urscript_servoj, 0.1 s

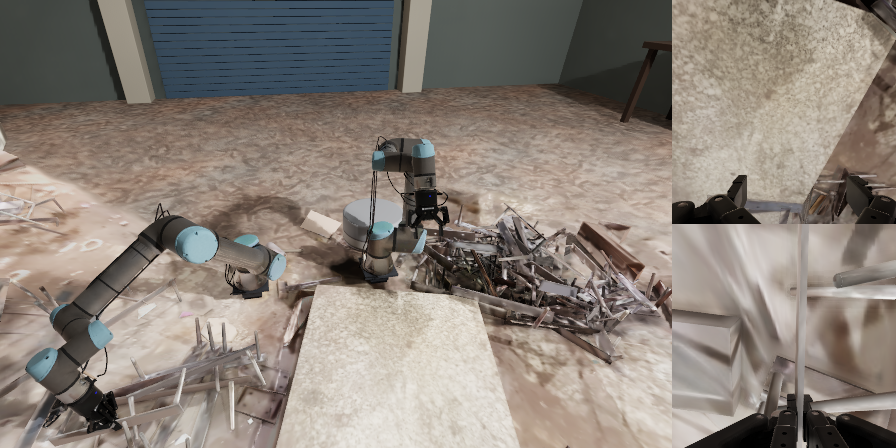R joints 43 -43 66 -100 -73 -139, 642 -688 100, 7 35 -93, -100 1 -7, 7. L joints 71 -127 113 -104 -81 -15, 377 360 486, 48 0 -88, 2 100 1, 88. Camera 1375 -144 1206, -84 15 -53, 17 98 0
servoj([0.7520, -0.7435, 1.1438, -1.7535, -1.2718, -2.4268]) # right
rq_move(236) # right
servoj([1.2459, -2.2101, 1.9658, -1.8100, -1.4158, -0.2682]) # left
rq_move(0) # left

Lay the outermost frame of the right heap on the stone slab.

servoj([0.7834, -0.9287, 1.2835, -1.7356, -1.2883, -2.4198]) # right
rq_move(255) # right
